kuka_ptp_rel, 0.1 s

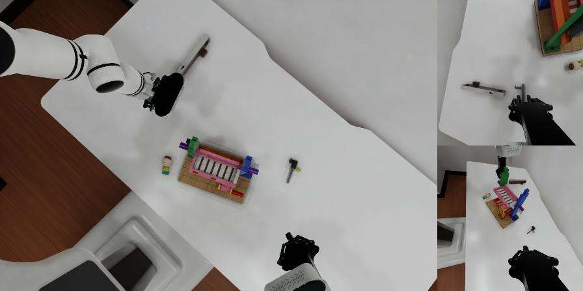R joints 56 53 -9 97 60 6 -185, 340 -218 167, 32 40 -86, 95 -20 25, 0. L joints -75 -89 33 -60 43 -14 48, 383 270 45, 18 3 -98, -95 -27 -18, 25. Camera 319 -14 843, 9 9 -99, 68 -73 0

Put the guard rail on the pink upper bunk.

R: PTP_REL {A1 -0.69, A2 -0.11, A3 0.98, A4 0.25, A5 -1.42, A6 -0.60, A7 1.35}
L: PTP_REL {A1 -0.05, A2 0.00, A3 0.08, A4 -0.12, A5 0.00, A6 0.09, A7 -0.08}
L: GRIP(25.8)
